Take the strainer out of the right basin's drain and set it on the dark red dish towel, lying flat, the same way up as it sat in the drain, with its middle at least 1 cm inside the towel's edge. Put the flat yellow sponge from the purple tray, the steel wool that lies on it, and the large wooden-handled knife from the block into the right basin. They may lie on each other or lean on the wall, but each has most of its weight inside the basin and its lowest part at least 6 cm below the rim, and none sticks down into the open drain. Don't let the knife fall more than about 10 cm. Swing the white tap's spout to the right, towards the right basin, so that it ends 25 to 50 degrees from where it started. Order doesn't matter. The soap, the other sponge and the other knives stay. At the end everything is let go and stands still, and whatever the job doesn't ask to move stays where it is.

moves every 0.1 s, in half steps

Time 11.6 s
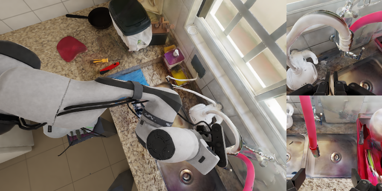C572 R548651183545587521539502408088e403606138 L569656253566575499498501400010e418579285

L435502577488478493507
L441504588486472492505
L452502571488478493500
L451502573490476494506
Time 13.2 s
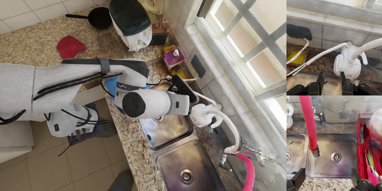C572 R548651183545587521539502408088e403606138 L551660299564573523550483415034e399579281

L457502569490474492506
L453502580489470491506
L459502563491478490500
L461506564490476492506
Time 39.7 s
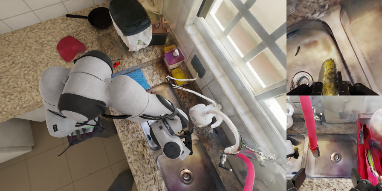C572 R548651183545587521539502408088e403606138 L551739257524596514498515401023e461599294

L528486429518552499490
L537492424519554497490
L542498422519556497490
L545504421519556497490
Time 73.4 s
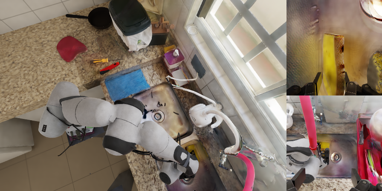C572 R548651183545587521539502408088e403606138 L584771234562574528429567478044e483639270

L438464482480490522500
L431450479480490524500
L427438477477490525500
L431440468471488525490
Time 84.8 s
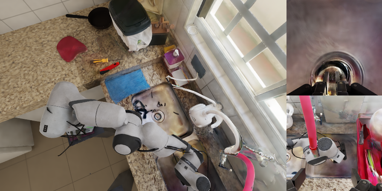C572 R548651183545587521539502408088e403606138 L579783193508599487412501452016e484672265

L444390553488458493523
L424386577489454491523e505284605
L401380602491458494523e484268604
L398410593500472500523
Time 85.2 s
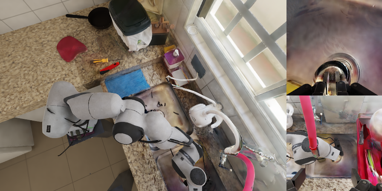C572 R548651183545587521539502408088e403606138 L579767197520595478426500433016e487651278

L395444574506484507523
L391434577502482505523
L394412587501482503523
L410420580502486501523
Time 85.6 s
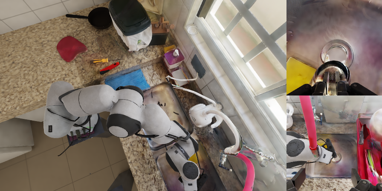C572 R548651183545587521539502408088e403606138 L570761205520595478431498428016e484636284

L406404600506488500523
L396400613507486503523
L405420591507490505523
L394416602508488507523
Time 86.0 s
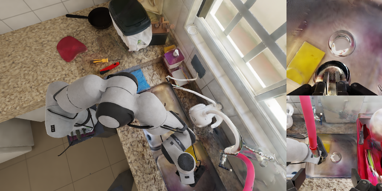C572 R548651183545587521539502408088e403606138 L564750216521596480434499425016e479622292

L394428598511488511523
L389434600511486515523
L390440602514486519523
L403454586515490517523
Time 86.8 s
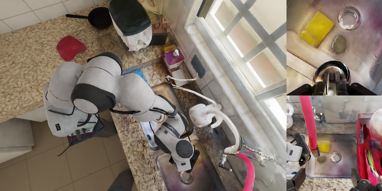C572 R548651183545587521539502408088e403606138 L550739235510599487444495418016e467606300

L410472591522492522523
L406474596523492524523
L398474603523490529523
L411476587521494523523
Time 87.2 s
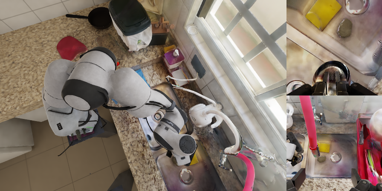C572 R548651183545587521539502408088e403606138 L543736247499600494449495414016e462601302

L410476589520492521523
L406476594521492523523
L399474602522490526523
L409476588520492521523
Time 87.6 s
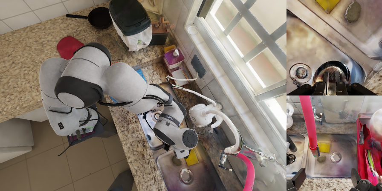C572 R548651183545587521539502408088e403606138 L536734257489599499454494411016e458598303

L409474588518492520523
L403474592518490520523
L397472601517490522523e434450482
L407474588517492517523
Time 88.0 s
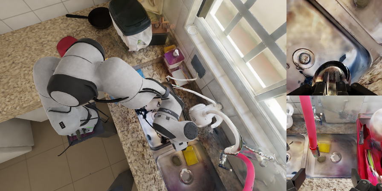C572 R548651183545587521539502408088e403606138 L530732266481598501460493409016e454595304

L405474591517492517523
L402472594517490517523
L394472602516488519523
L405476591516490515523
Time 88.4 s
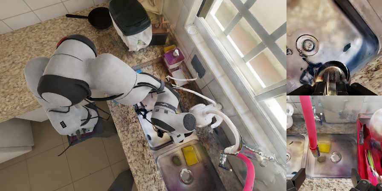C572 R548651183545587521539502408088e403606138 L524729276474597503465493407016e450592303

L403476592514488514523
L396476592512488513523
L389474600511486515523
L398478586512490513523
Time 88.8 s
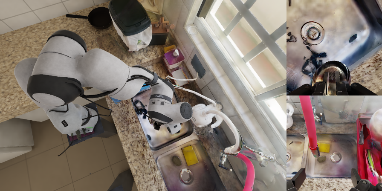C572 R548651183545587521539502408088e403606138 L517727286470596501472492404016e444589303

L396476587510488513523
L392476586510486513523
L385476594508484512523
L396478581508488512523
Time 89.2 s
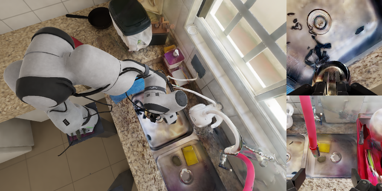C572 R548651183545587521539502408088e403606138 L511725296468595498479491403016e438586302

L392478582508488512523
L387478582506486511523
L381476586506484511523
L391480573506486511523
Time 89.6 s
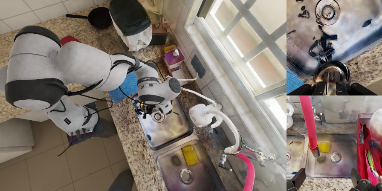C572 R548651183545587521539502408088e403606138 L505723305467594495485490402016e433584300

L388480574506486511523
L387480573504486510523
L380478579504484512523
L390482564504486512523
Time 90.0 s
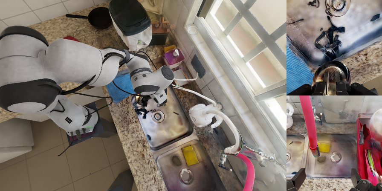C572 R548651183545587521539502408088e403606138 L497721315467594492491489401016e429582298

L388480563504486512523
L387482562502484512523
L381480566502482512523
L392482554502486512523
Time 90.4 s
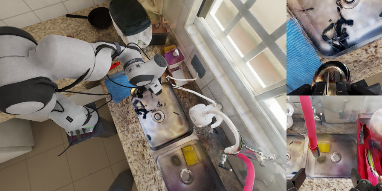C572 R548651183545587521539502408088e403606138 L489718327467594489500488401016e425581296

L389482552500486511523
L387482550500486511523
L379482555501484509523
L390484542501488509523
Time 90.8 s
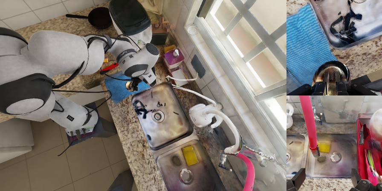C572 R548651183545587521539502408088e403606138 L481716337468594486506487401016e422580296

L387484541499488508523
L386482538499488508523
L379482544499488508523
L390484531499490508523
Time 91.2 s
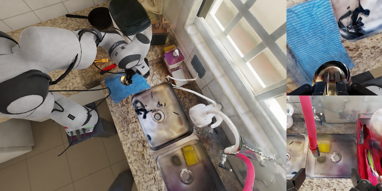C572 R548651183545587521539502408088e403606138 L473714346470594483511485402016e419579295

L386486532499490508523
L382486530499490508523
L376484536499490508523
L386486525501494509523
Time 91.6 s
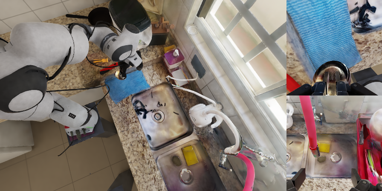C572 R548651183545587521539502408088e403606138 L464712355474594480515484402016e416579295

L384486525501494509523
L383486524500496506523
L374484529500494506523
L387488517500496506523
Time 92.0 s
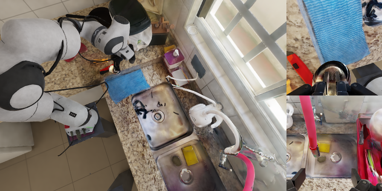C572 R548651183545587521539502408088e403606138 L455710363477595479517483403016e414579295

L387488517500496506523
L387490517500496504523
L381488523500496504523
L396492512500496504523
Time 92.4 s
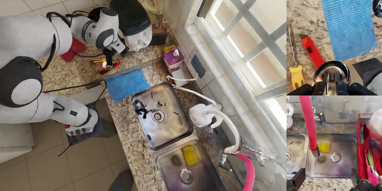C572 R548651183545587521539502408088e403606138 L444709370480596479519483403016e412579294

L398490517501496503523
L401490521499498502523
L396488529500498500523
L408492519499498502523
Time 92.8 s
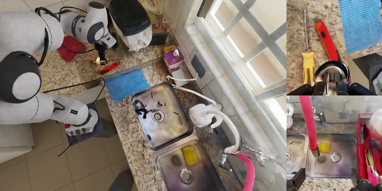C572 R548651183545587521539502408088e403606138 L434706377483596479520482404016e410579295

L407494521499496502523
L407498523499498502523
L401498531500498500523
L415502520499498502523
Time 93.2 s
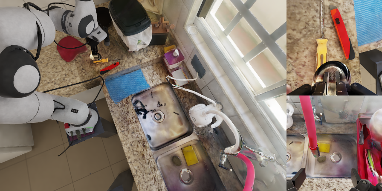C572 R548651183545587521539502408088e403606138 L425704383487597480521483404016e409579296

L414506521500498500523
L412510525503500499523
L406510531503500497523
L417510518501500498523
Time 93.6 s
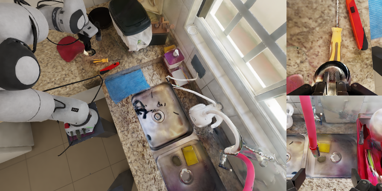C572 R548651183545587521539502408088e403606138 L414704392492598484520485403016e407579299

L417512518501500496523
L420514522505502493523
L416516527506502491523
L432516514503500493523
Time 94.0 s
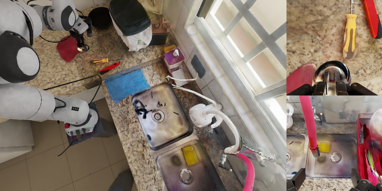C572 R548651183545587521539502408088e403606138 L403704400496599489518490402016e405579302

L431518515504502491523
L432520520507502488523
L428520525508504486523
L436520513505502487523
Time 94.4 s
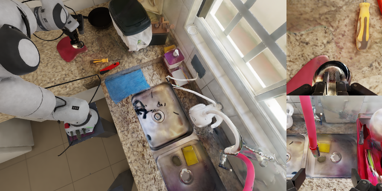C572 R548651183545587521539502408088e403606138 L393705407502600495516495401016e404580306

L442520509504502489523
L453518505504502491523
L461518501503502493523
L467518497501500492523
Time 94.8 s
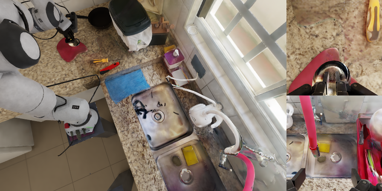C572 R548651183545587521539502408088e403606138 L386706412507600500514499401016e403581310

L471516493500500494523
L474516490499500493523
L477516487498500495523
L481514484498500495523
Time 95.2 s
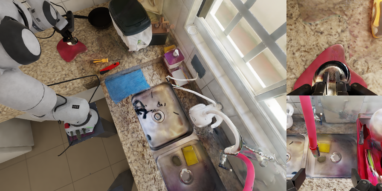C572 R548651183545587521539502408088e403606138 L383706415510600502513501401016e402582312

L481514484498498495523
L481514482498498495523
L485514479497498497523
L488514476496498499523
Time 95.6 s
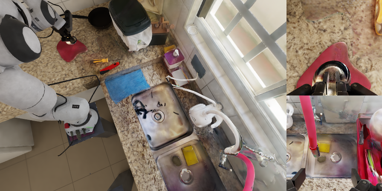C572 R548651183545587521539502408088e403606138 L381706417511599503512502401016e402582314

L494514472496498499523
L497512471496498499523
L497512469494498498523
L497512469494498498523
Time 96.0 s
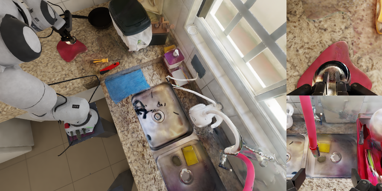C572 R548651183545587521539502408088e403606138 L380707417511599503512502401016e402582314

L499510470494498498523
L502508473496500499523
L506502479496500499523
L508498486498500499523
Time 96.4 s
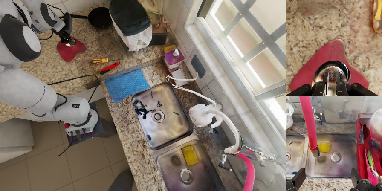C572 R548651183545587521539502408088e403606138 L379709414512599501513500401016e401582314

L507492492500500500523
L504492495500500500523
L501492496500500500523
L500494496500500500523
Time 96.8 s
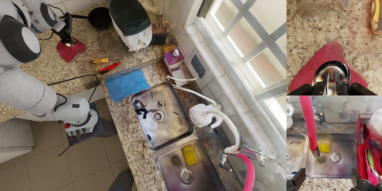C572 R548651183545587521539502408088e403606138 L380708414512599502513500401016e401582313

L499498497500500500523
L499500497500500500523
L498502499500500500523
L497502501500500500523
L499502502500500500523
L499502502500500500523
L487522512500500500523
L475538520500500500523
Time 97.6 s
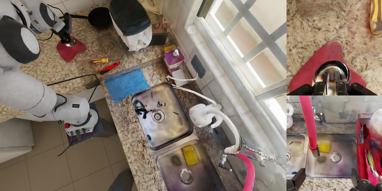C572 R548651183545587521539502408088e403606138 L380708413512599501513500401016e401582313

L468550526500500500523
L468556532500500500523
L472554538502500501523
L477548540504500501523
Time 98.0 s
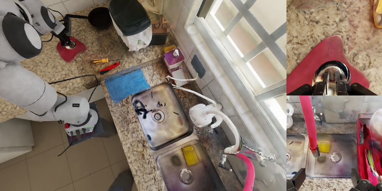C572 R548651183545587521539502408088e403606138 L377714413513599500513498401016e401584318

L481538537504500501523
L484532535504500501523
L487528532504500501523
L489528528504500501523
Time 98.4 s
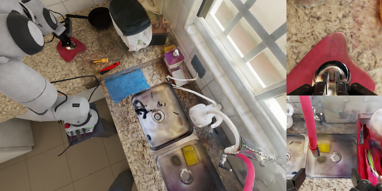C572 R548651183545587521539502408088e403606138 L376718414512599499513498401016e400585321

L491530527504500501523
L491530527504500501523
L491524527504500500488
L493518527504500500488
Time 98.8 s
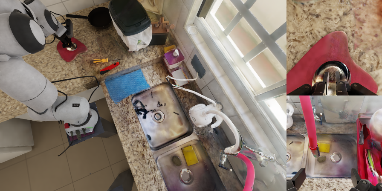C572 R548651183545587521539502408088e403606138 L375721414512599499513497401016e400586323

L493514527506500500488
L491510527
L492510525
L493510523504500501495
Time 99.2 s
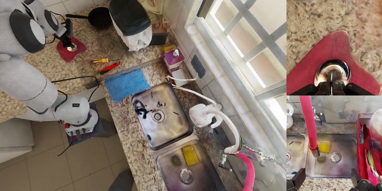C572 R548651183545587521539502408088e403606138 L375721416512599501514499401004e400586324

L494510519
L497508514
L498506510
L499502504
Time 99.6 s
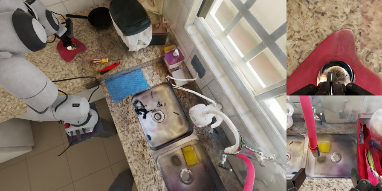C572 R548651183545587521539502408088e403606138 L375722418512599501513500401004e400587326

hold
hold
L501496498
L501498498
L501498496
L501498496
L501498496
L501498496
L501498496
L501498496
L501498496
L501498496
L501498496
L501498496
L501498496
L501498496
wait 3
